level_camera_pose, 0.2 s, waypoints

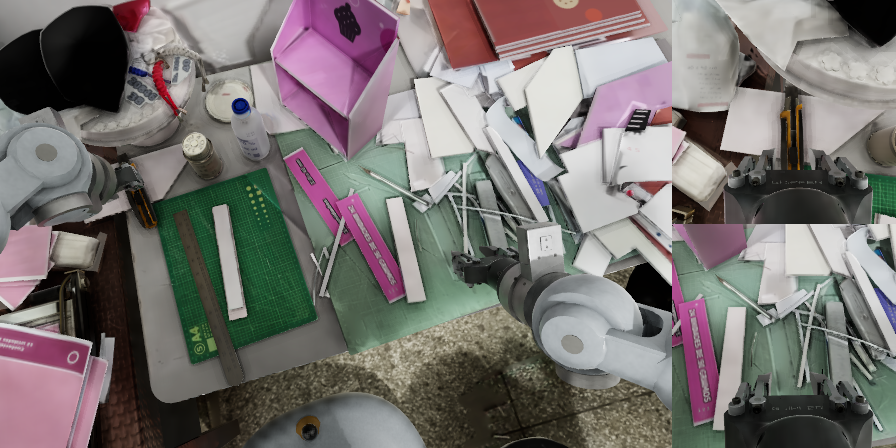R 217 700 184, -9 87 48, 99 1 17, 46. L -368 713 299, -16 93 32, 89 -1 46, 40. Camera 766, 0 95 31, 100 0 0
R554675296491587548599501517046 L408678325484593532589499546040

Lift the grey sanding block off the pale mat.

R570677296494587549599499514046 L408678325484593532589500546041
